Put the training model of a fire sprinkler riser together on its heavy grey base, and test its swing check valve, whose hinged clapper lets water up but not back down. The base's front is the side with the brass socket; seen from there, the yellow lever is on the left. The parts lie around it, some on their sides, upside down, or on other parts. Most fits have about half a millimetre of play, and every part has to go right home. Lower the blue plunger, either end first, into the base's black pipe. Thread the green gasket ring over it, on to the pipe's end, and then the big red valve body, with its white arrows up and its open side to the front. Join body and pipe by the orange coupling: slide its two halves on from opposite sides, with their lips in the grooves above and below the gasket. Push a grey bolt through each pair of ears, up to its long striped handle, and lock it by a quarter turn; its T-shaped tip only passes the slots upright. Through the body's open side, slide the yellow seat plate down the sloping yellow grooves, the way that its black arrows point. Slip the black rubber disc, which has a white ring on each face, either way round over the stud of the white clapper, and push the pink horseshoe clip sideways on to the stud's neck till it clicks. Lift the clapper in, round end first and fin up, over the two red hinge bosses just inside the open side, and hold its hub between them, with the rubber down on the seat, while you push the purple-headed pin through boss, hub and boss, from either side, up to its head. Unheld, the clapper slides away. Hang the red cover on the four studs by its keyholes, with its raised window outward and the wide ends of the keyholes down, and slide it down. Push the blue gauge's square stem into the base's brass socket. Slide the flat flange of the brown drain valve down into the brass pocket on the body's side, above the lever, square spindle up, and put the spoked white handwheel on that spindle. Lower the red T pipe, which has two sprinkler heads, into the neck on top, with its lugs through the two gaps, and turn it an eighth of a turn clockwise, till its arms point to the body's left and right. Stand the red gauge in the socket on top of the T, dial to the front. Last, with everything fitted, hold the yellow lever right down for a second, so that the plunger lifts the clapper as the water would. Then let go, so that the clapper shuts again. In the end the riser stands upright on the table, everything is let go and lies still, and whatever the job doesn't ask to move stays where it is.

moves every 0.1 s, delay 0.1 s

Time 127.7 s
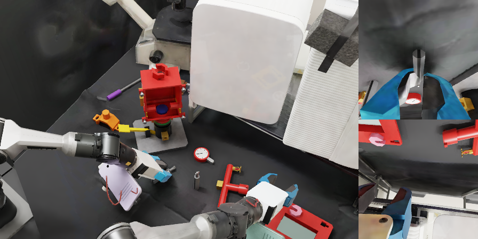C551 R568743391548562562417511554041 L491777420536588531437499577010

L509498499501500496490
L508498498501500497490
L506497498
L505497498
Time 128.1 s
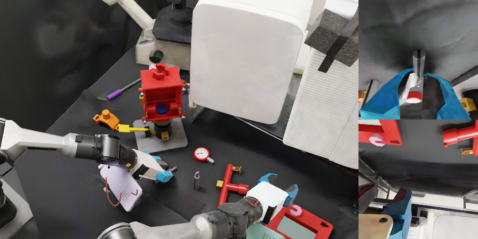C551 R568743391548562562417511554041 L492778420538587532436499577010

L505497498
L505497498
L505497498
L505497498
L504497498
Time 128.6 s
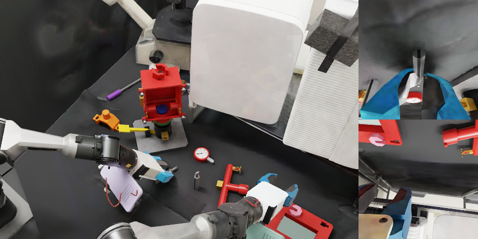C551 R568743391548562562417511554041 L493778420538587532436499577010

L503498499
L502498500
L501498500
L501498500
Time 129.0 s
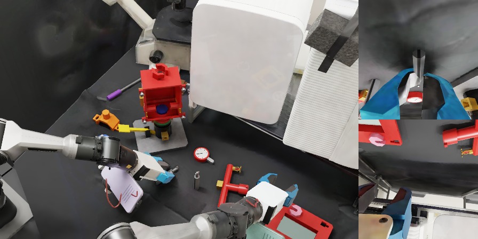C551 R568743391548562562417511554041 L493778420539586532437500577010

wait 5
R486500495502500505500 L501499500500500499514
R472500490503499509500 L501499500500500500513
R472501490503499509500 L500499501500500500509
R470502489503499511500 L495487497
R468501487503499514500 L491474494
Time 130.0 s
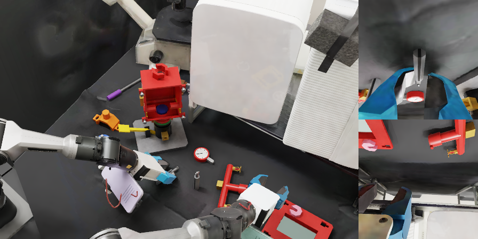C551 R561743390543563565415503553041 L493777420539586532437500577022

R465501486504499514500 L494463487502500498500
R462502486503499514500 L499455481504500494500
R467502488503499511500 L502459481504499493500
R480501493502500507500 L511466480506498491511
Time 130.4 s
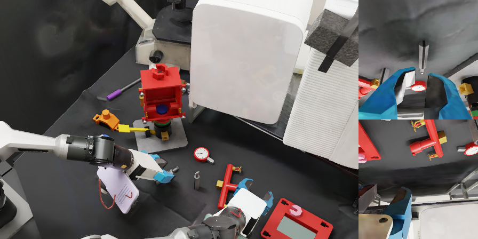C551 R549742386533566568415489552041 L493768415542584534437500578022

R491502496501500503500 L516471481508497490511
R498501498 L519475482508497490505
L516479486507497491500
L515489493506497493500
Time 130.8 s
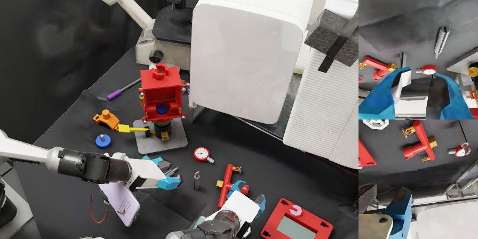C551 R546742384530566569416485552041 L499758406552575541437501577033

L514498498505497495500
L514501500505498495500
L513501499504499495500
L512500498503499496500
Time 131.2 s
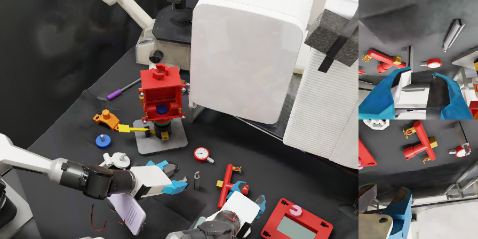C551 R546742384530566569416485552041 L503758405555570546435501576033

L509502498503499497500
L508503499503499498500
L509501499502499497500
L508500499502499497500
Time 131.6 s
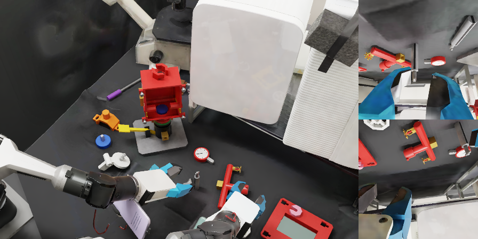C551 R546742384530566569416485552041 L506759404556567548434501575033

L505498500
L503498500
L501498501
L501498501
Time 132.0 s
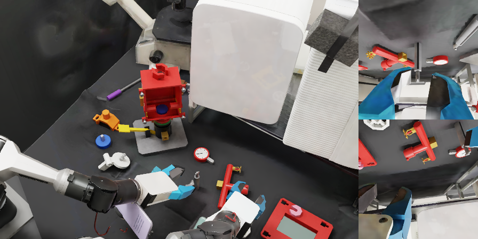C551 R546742384530566569416485552041 L507759403558565549434501575033

L501499502
L501499502
hold
hold
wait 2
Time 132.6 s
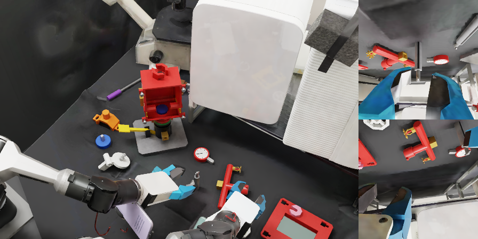C551 R546742384530566569416485552041 L508759404558565549434501575033

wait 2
L503508504
L506514507
L507515507
L507515509
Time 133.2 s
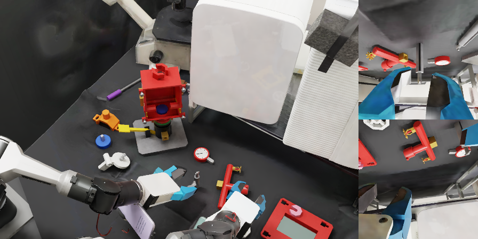C551 R546742384530566569416485552041 L509761404558565549434501575033

L505514510
L504513510
L502512509
L502511508
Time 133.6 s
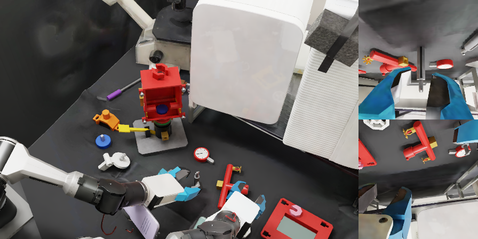C551 R546742384530566569416485552041 L512764405558565549434501576033

L501509507
L501509507
L501509507
L500509507
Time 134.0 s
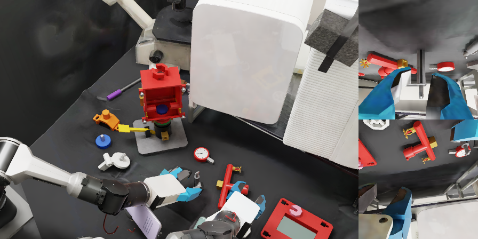C551 R546742384530566569416485552041 L513767406558565549435501576033

L499506506
L498505505
L498504505
L498504505
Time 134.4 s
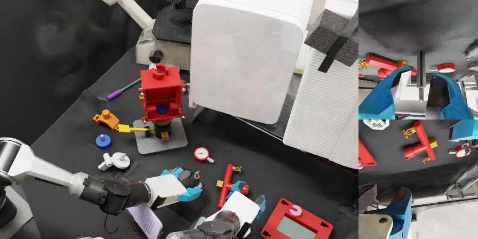C551 R546742384530566569416485552041 L513768407558565549435501576033

L498504505
L497503504
L497503503
L498502502
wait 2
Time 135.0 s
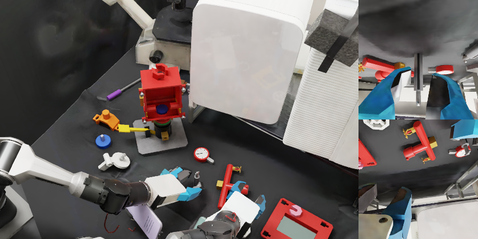C551 R546742384530566569416485552041 L513769408558565550434501575033

hold
hold
L500499500500500500467
L500499500500500500467
L500499500500500500483
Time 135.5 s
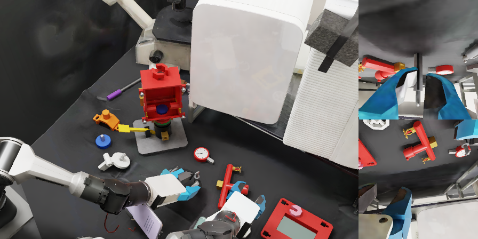C551 R546742384530566569416485552041 L513769408558565550434501575011

L500499500500500500490
L500499500500500500490
L500499500500500500490
L500484500
L500469500
L497462499496497499490
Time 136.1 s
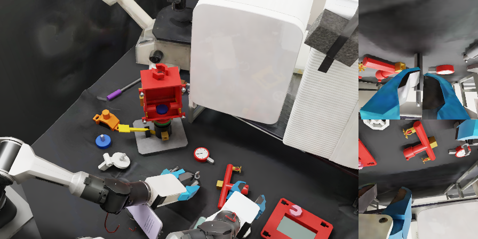C551 R546742384530566569416485552041 L513768408558565549435501576011

L491460500491492498490
L483470499485488498490
L477480498482486498490
L473489496480485499490
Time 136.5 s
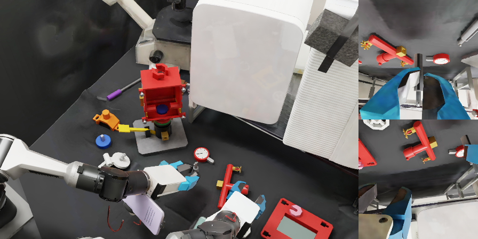C551 R546742384530566569416485552041 L511757408554569547428509569011

L472492495480485498490
L471494494479484498490
L471495494479484497490
L471495494479484497490
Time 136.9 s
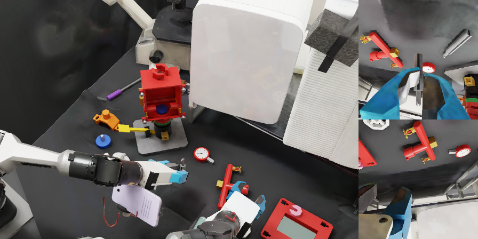C551 R546742384530566569416485552041 L500756407546580539416524549010

L471496493479484497490
L469498493478484497490
L469500493478484497490
L468502492479484498490
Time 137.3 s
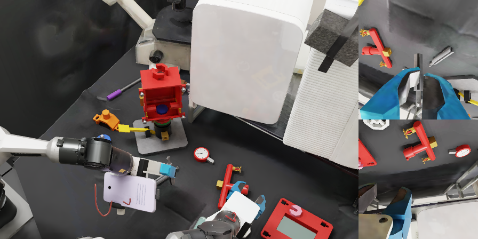C551 R546742384530566569416485552041 L491754406542586528410535526010

L469504491479484498490
L469504491479484498490
L469504491479484498490
L469504491478484498490
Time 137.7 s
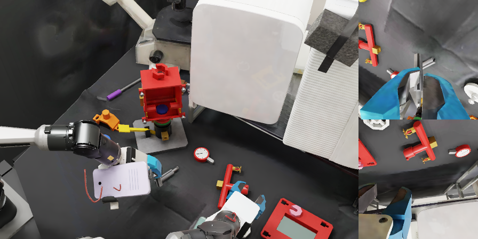C551 R546742384530566569416485552041 L482756406540590518408540504010

L469504490478485498490
L470505489478485498490
L470505489479485498490
L471505489479485497490
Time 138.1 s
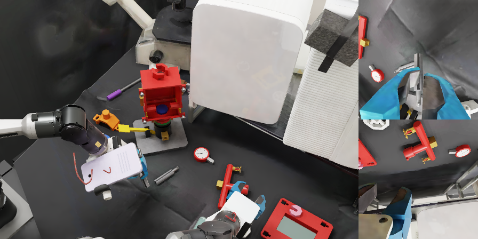C551 R546742384530566569416485552041 L472757405539592504410539478010

L471505489479485497490
L473505489479485497490
L475505489479485496490
L476505489479485496490
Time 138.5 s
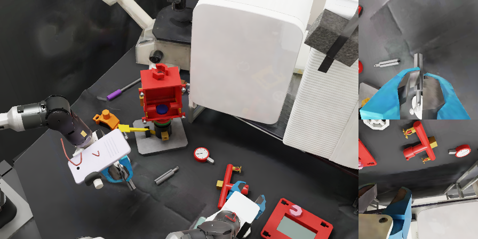C551 R546742384530566569416485552041 L460760404540591490418531451010

L477506489479485496490
L479506490479485496490
L479507490479486496490
L479509489479486496490
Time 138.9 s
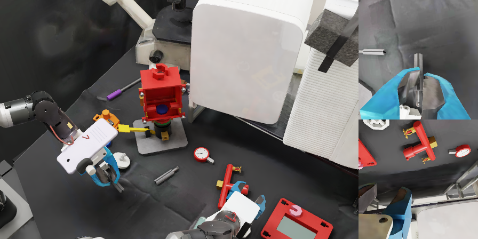C551 R546742384530566569416485552041 L451764403546586478431519430010

L479510488479486496490
L484513488481488496490
L490514490485491496490
L495513491488494496490
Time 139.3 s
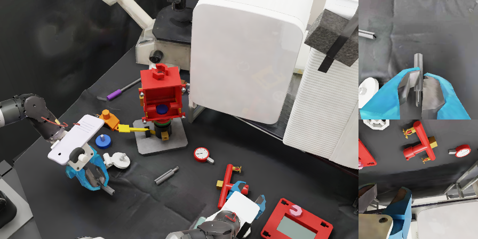C551 R546742384530566569416485552041 L444769402551581470443505418010

L500510493493497497490
L504508496496499497490
L505507497498499498490
L505508498
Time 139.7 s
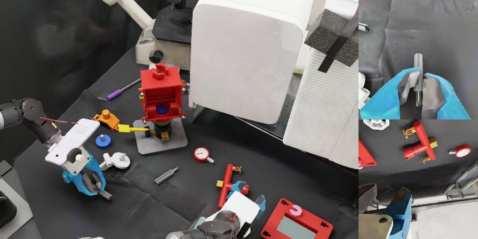C551 R546742384530566569416485552041 L442773401553578466446500416010

L505508497
L505509497
L505509497
L504506496
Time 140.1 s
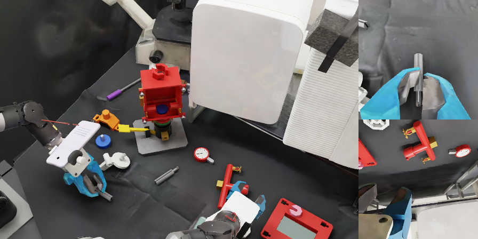C551 R546742384530566569416485552041 L443776401553578467447500415010

L504503496
L504501496
L504500496
L504500496
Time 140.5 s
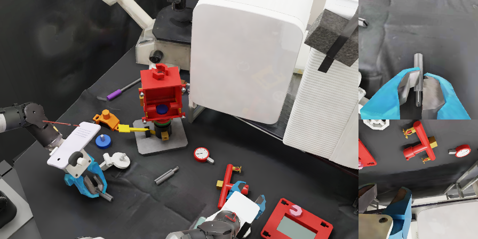C551 R546742384530566569416485552041 L443777401554578467447501415010

L504500496
L503500496
L502500498
hold
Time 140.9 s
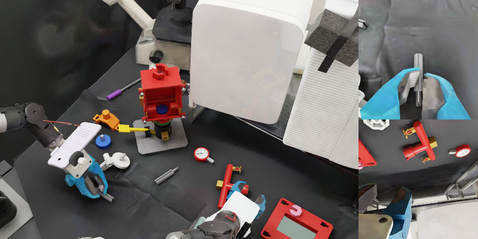C551 R546742384530566569416485552041 L444777401554577466447500415010

hold
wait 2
L500500500500500500514
L500500500500500500513
L500500500500500500509
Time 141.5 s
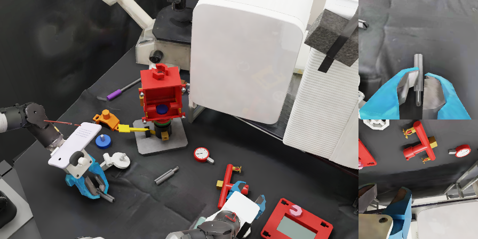C551 R546742384530566569416485552041 L444777400554577466447500415022

hold
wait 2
R494502508496493498500 L494487503
R487503515492487496500 L489475506501500499500
R484504518490483494500 L490467516504497498500
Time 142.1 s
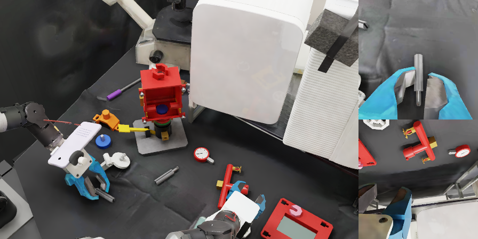C551 R545742386528567569413488548041 L443774401555576466447500415022

R483507517490483494500 L493465524508494497500
R486508513491485495500 L495470526509492497500
R486507512492486495500 L496471529509491496500
R486507511492485494500 L495470531509491496500
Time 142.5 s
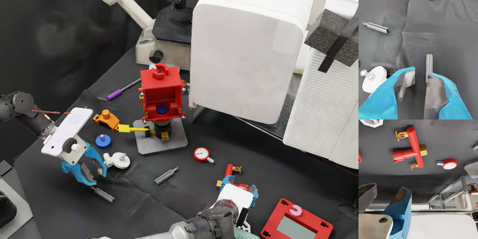C551 R539743391520572567406496533041 L443764409561576476454509412022

R486507511492485494500 L495468535510490496500
R490506508494489495500 L495476525507492497500
R490506507494489495500 L494475524507492497500
R488506508493488495500 L493472527509491496500
